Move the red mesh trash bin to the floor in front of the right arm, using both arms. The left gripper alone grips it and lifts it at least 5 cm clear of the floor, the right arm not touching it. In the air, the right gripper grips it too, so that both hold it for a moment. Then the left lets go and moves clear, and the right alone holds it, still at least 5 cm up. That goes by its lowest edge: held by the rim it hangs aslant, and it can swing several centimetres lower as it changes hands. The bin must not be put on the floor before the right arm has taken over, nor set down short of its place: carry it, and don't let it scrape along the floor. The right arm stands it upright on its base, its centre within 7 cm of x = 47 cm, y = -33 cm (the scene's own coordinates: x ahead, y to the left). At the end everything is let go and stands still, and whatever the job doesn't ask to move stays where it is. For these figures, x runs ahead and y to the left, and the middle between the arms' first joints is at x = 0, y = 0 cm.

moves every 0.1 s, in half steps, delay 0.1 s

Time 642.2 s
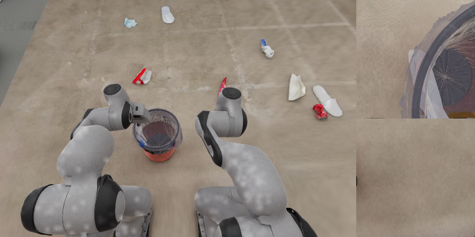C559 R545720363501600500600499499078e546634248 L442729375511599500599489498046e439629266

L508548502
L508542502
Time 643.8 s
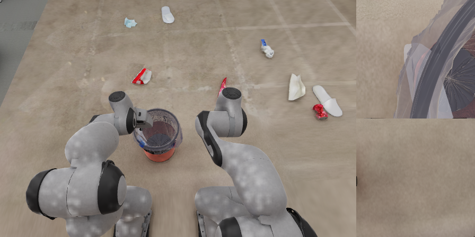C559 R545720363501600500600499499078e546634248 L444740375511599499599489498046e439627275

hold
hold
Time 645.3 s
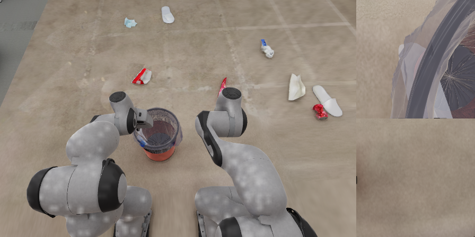C559 R545720363501600500600499499078e546634248 L444741375511599499599489498009e439627276

L501498498500500500492
R499488502500500500468 L501480498
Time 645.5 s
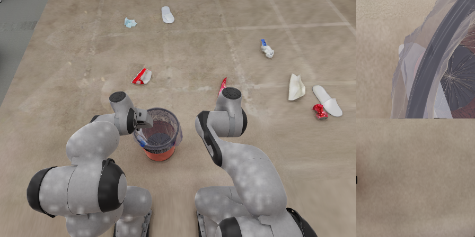C559 R545720363501600500600499499078e546634248 L444741375511599499599489498009e439627276

R499478502499500502468 L501464498
R499456504499500504483 L502430499
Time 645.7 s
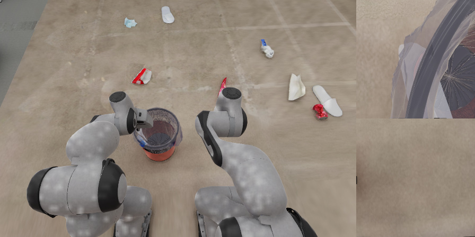C559 R545719363501600501600499499052e546634248 L444741375511599498599489498009e439627275

R499440504499500504505 L506400502
R498422506498500506500 L521374506
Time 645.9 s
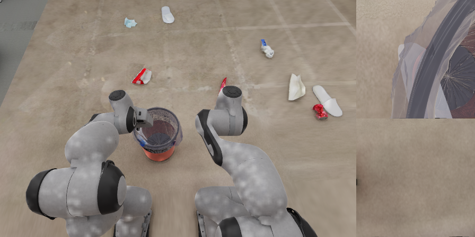C559 R545717364501600501600499499045e546634248 L444738375511599497599489497010e439628273

R499410510498500508500 L535360508
R499412512499500510500 L555382512
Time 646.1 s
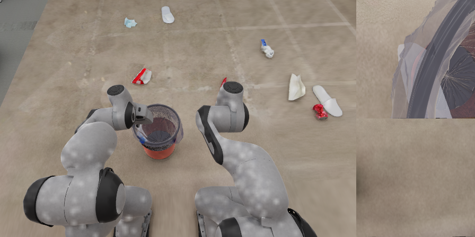C559 R545711365500600501600500499047e546635248 L446729376512599497599488496010e439628269

R497420516499500512500 L572408517501494502491
R496434515497498512500 L578438518499494502491
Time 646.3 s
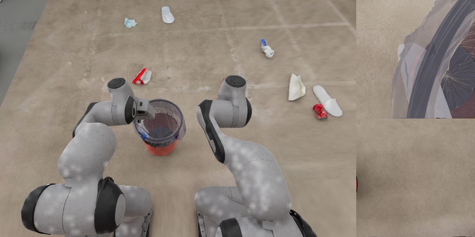C559 R546705367500600502600500498047e546635247 L450720377512599499599488495010e439629265

R493444523497496512500 L586462521498494501491
R491452531495496511500 L588476525498494501491
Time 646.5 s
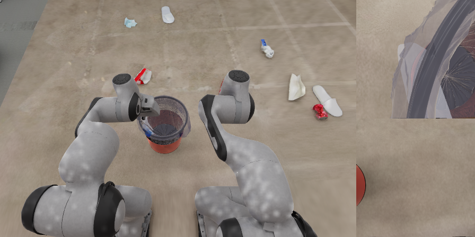C559 R546699368498600503600502498047e546635247 L456715378511599499599489495010e440629264

R491458539495496511500 L587484529498494501491
R491468552493496510500 L590490534496492501491
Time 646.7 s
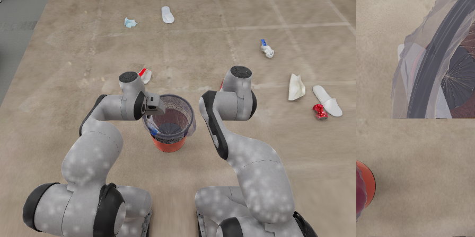C559 R546695369497600504600503498047e546634248 L462713379511599500599489495010e440629264

R491478560491496510500 L591494537496492501491
R492486562491496510500 L586496539496492501491
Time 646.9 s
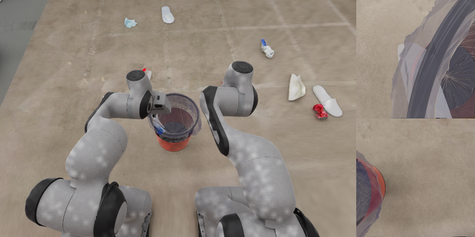C559 R546692372496600505600504498047e546633251 L469713380511599500599489495010e441629267

R492494550491498510500 L565498533498494501491
R493500546491498510500 L555498533498494501491
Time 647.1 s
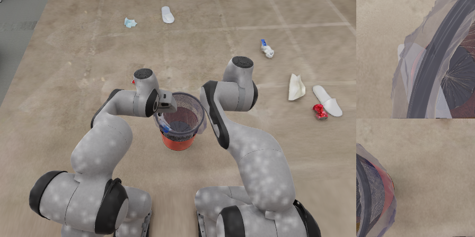C559 R545691376495600504600505498047e546632254 L475713381511599499599489495010e442628270

R493502540491496510500 L546498530498492499491
R494502536493496509500 L544498529500492500491
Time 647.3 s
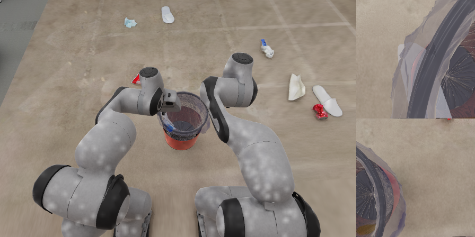C559 R545691379495600503600506498047e547631258 L479713382510599498599490495010e442628272

R493500531493496509500 L540498526500492500491
R492502527495496509500 L537498523500492500491
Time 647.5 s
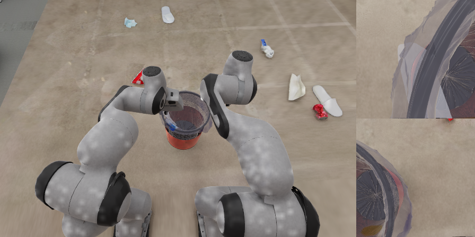C559 R545691382494600503600506498047e547630261 L482713383510599498599489495010e443628274

R494502521496498507500 L527498520500492500491
R495502517496498507500 L523498521500492500491
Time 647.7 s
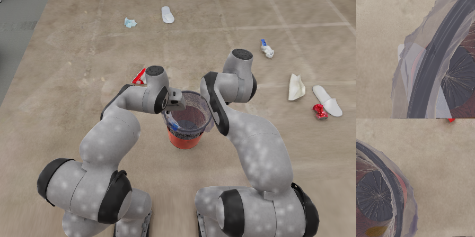C559 R545691383493600503600507498047e547629262 L484713384510599498599490495010e443627276

R495502517496498507500 L521496521500494500491
R494504519496498507500 L523496521500494500491
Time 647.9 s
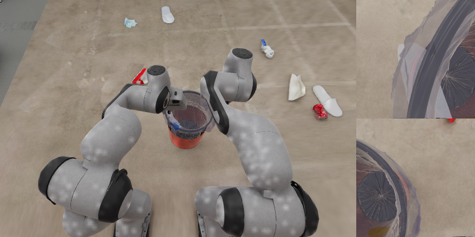C559 R545691384493600502600507498047e547629263 L485713384510599498599490495010e444627276

R494504521496498507500 L526498520500492500491
R494506521496496507500 L526498520500492500491
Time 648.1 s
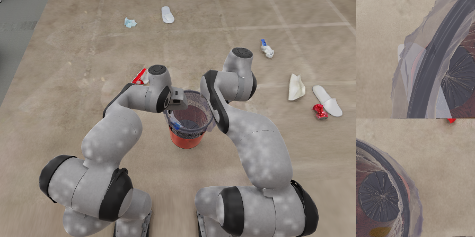C559 R545691384493600502600507498047e547629264 L486713385510599498599490495010e444627277

R493506517496496507500 L520498516500492500491
R494504515496496507500 L514498517502492501491
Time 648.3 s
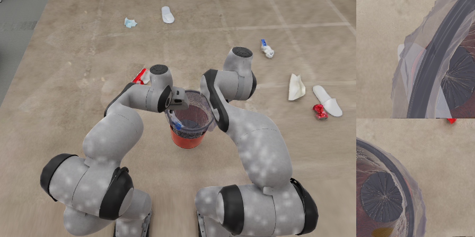C559 R545691385493600502600507498047e547629265 L488713385510599497599490495010e444627278

R495504511496498507500 L510498515502492499491
R495502509496498507500 L506496514502494499491
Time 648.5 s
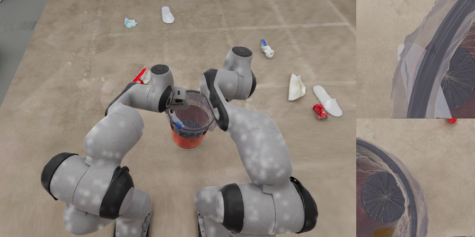C559 R545691386493600502600507498047e547629265 L488713385510599497599490495010e444627278

R495502509496498507500 L506498514502494501491
R496502507496498505500 L507498512500494500491
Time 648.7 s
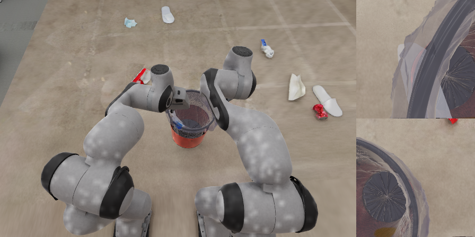C559 R545691386492600502600508498047e547629266 L488713386510599498599490495010e444627278

R497502503 L505498512500494500491
R498502501 L505498510
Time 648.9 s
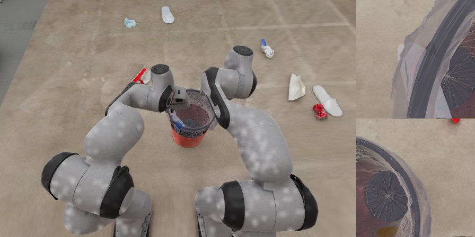C559 R544691387490600501600510499047e547628267 L489713386511599498599489497010e444627279

L502500507
hold
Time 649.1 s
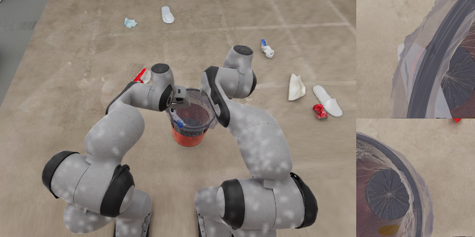C559 R544691387490599500599510499047e547628268 L489712387511599498599489498010e444627280

hold
hold
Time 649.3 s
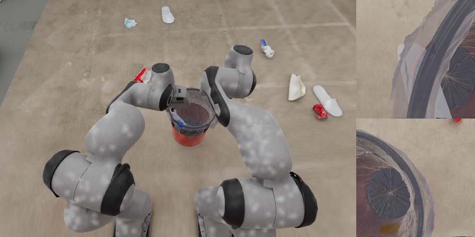C559 R544691387490599500599510499047e547628268 L489713387511599498599489498010e445627280

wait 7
R501524498
R498548501501500502500
R496576501
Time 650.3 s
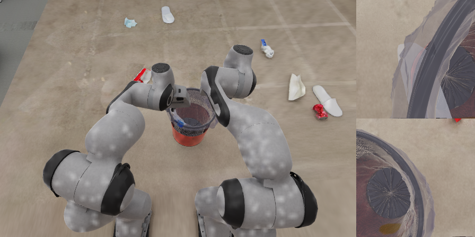C559 R544692387490599500599510499047e547628268 L489713387511599498599489498010e445627280

R494592505503500505500
R496594507
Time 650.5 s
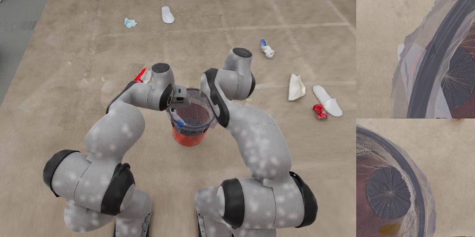C559 R544696387489599500599511499047e547628268 L489713387511599498599489498010e445627280

R496578507
R496564507
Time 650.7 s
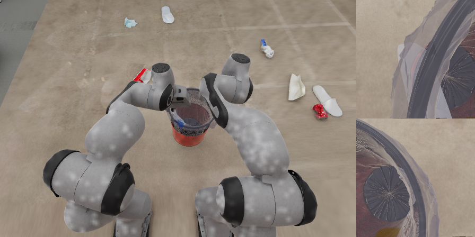C559 R543702387488599499599512499047e547628269 L489713387511599498599489498010e445627280

R496552507
R494544507
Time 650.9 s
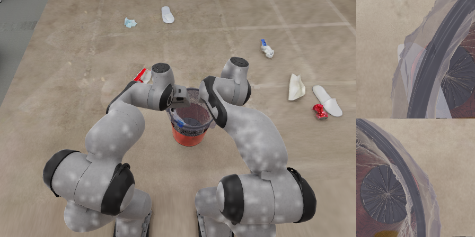C559 R543706387488599499599512499047e547628271 L489713387511599498599489498010e445627280

R494540505
R496538505
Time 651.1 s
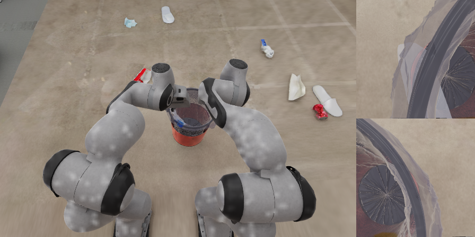C559 R543708387488599499599512499047e547628271 L489713387511599498599489498010e445627280

R496534505
R496534505
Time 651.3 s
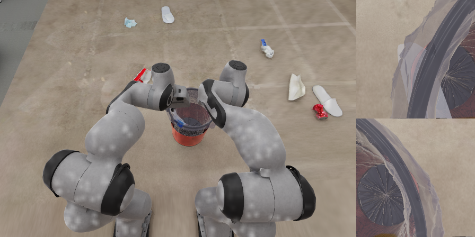C559 R543710387488599499599512499047e547628272 L489712387511599498599489498010e445627280

R496534505
R496534507
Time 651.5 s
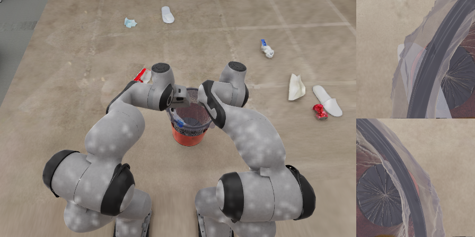C559 R543711387488599499599512499047e547628272 L489712387511599498599489498010e445627280

R496528505
R496522505
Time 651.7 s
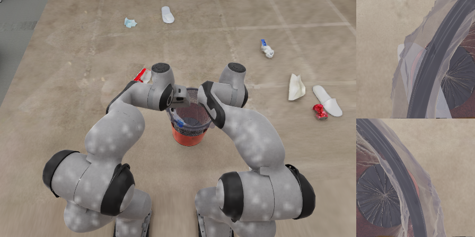C559 R543712387488599499599512499047e547628272 L489712387511599498599489498010e445627280

R498518506
R498516506
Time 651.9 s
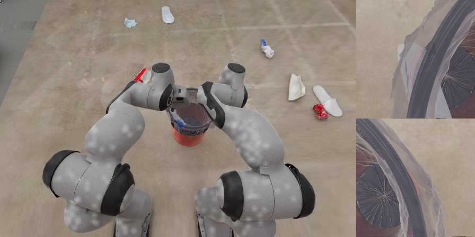C559 R542713387488599499599512499047e547628273 L489712387511599498599489498010e445627280

R498516506
R498514506
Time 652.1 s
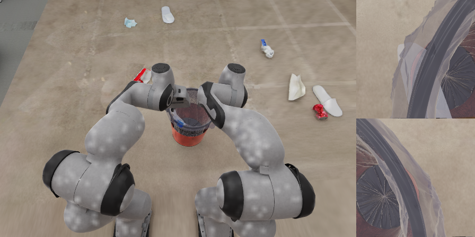C559 R542713387487599500599513499047e547628273 L489713387510599498599490498010e445627280

R497512503500500500460
R499506502500500500460
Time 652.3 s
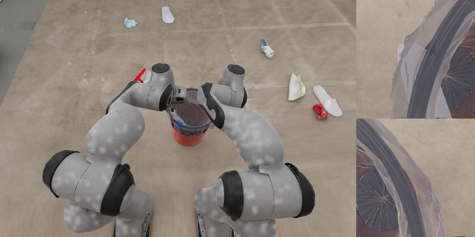C559 R542714387487599500599513499039e547628273 L489713387510599498599490498010e445627280

R499502502500500500469
R502498501500500500491
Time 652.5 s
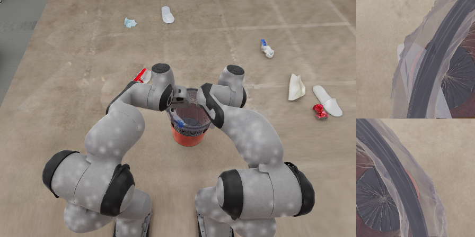C559 R542715388487599500599513499008e547627274 L489712387510599498599490498010e445627280

R504496501500500500493
R504496499500500500493
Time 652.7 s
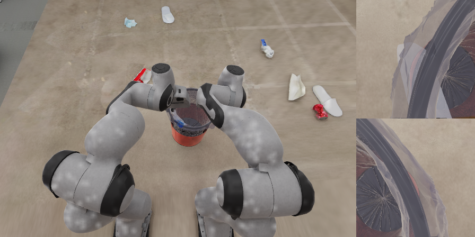C559 R542715388487599500599513499007e547627274 L489712387510599498599490498010e445627280

R504496499500500500493
R504496499
R504496499
R504496499
R504496499
R504496499
R504496499
R504496499
R502496499
R502496501
R502496501
R502496501
R502496501
R502496501
R502496501 L498500501500500500538
R502496499 L498500501500500500538
R502496499 L499498502500500500534
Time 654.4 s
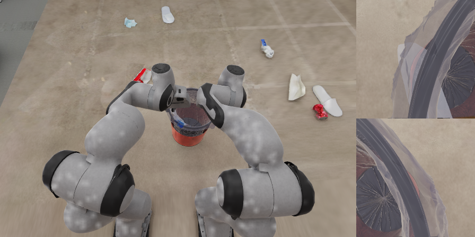C559 R542715388487599500599513499007e547627274 L489712387510599498599490498025e445627280

R496496499 L502496499500500500512
R490496499 L505482497
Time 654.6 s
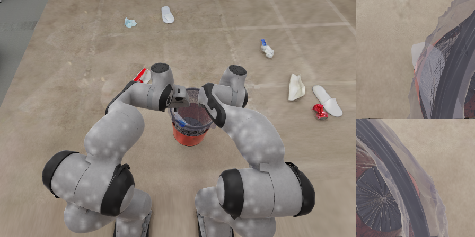C559 R544715388487599501599513498007e548627274 L488712387510599498599490499049e444627280

R488498499 L503468497
R488498499 L497444495
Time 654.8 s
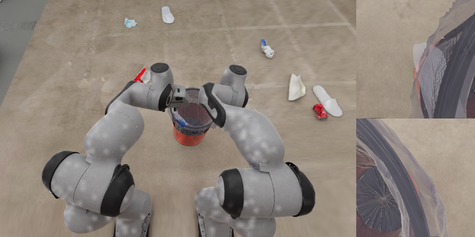C559 R544715388487599500599513499007e548627274 L488712387510599499599490499046e444627279

R490500499 L491424495
R492500498 L479410494
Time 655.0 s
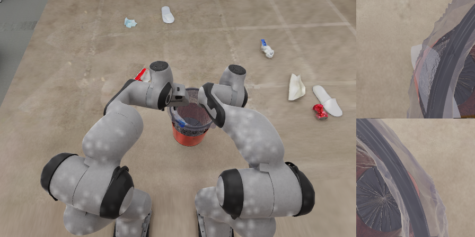C559 R543715388487599500599513499007e547627274 L488708387510599499599489499046e444627278

L471406492
L471424492
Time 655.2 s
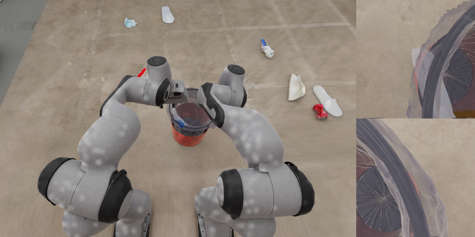C559 R542715388487599500599513500007e547627274 L486701387511599499599489500046e443627275

R522500502 L463438489
R546498507 L456450487499508502500
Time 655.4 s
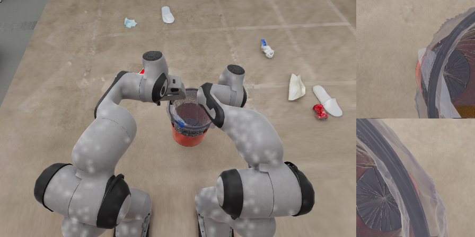C559 R542715388487599500599513500007e547627274 L483695386511599499599489501046e442628272

R573498513 L458466488499508502500
R597498518501500498493 L463478489499508502500
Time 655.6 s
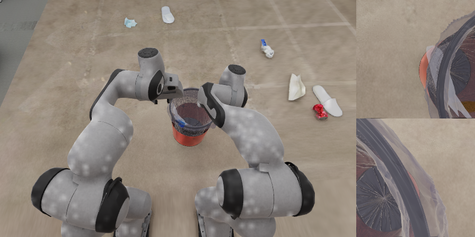C559 R544714388487599500599513499007e548627274 L480691385512599499599488501046e442628270

R599502518 L473486492499508504500
R602506523 L485494496501508504500
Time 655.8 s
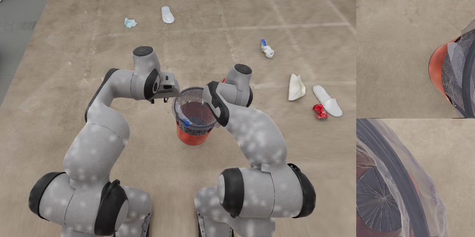C559 R550713388487599501599513498007e548627274 L477689384513599499599487501046e441628268

R601510525497498497493 L494500498501508504500
R604512530495496494493 L498502499501508504500
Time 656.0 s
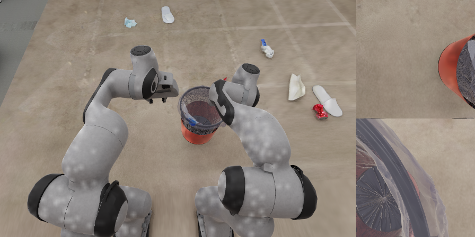C559 R557713389487599502599513498007e549627274 L476688384513599499599487501046e441629267

R582514528495496496493 L498504499499508504500
R583514528495496496493 L498504499499508504500
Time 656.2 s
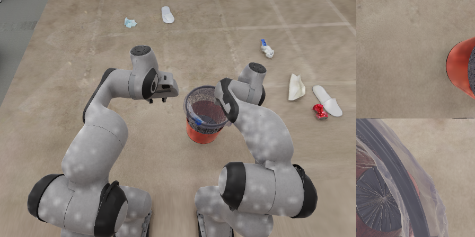C559 R564713390488599502599512498007e549627276 L476688384513599499599487501046e441629267

R587516529497496497493 L498504499499508504500
R600514529497496497493 L500502500501506504500
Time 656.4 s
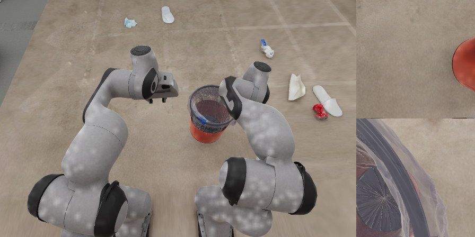C559 R569713391488599502599512498007e550627278 L476688383512599499599488500046e441629267

R585514524
R588518525497498497493 L504502501
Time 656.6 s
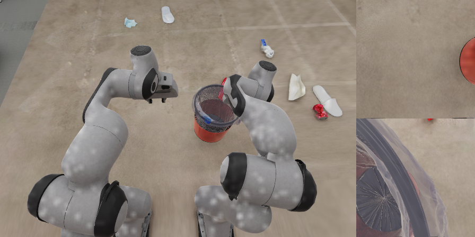C559 R575713392488599502599512498007e550627281 L475689383511599499599489498046e441629267

R590520526495498496493 L506502500
R600522527495496496493 L506502500
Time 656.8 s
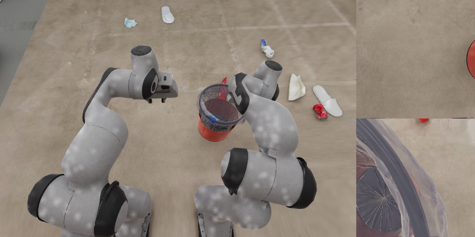C559 R580713393489599502599511498007e551627283 L475689383511599499599489498046e441629267

R583522524495496496493 L506502500
R583536524495496496493 L504502501
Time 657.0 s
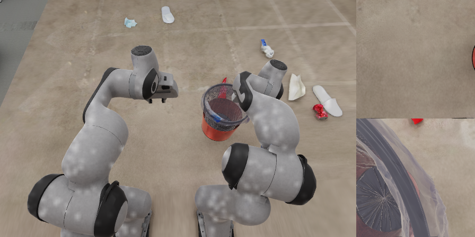C559 R586713394489599502599511498007e552627286 L475689383510599499599489497046e441629267

R583548524495496496493
R589560524495496496493
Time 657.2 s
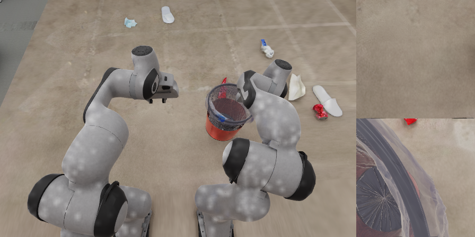C559 R591715395490599502599510498007e553628289 L476689383510599499599490497046e441629267

R577582522
R560594522
